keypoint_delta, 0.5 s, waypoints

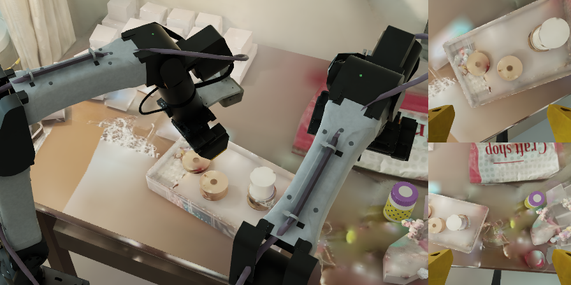R 225 736 629, 15 87 46, 94 2 -34, 94. L -28 848 732, 22 95 20, 57 4 -82, 86. Camera 1052, 0 77 64, 100 0 0

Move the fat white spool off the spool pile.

L582533490492496475531503487
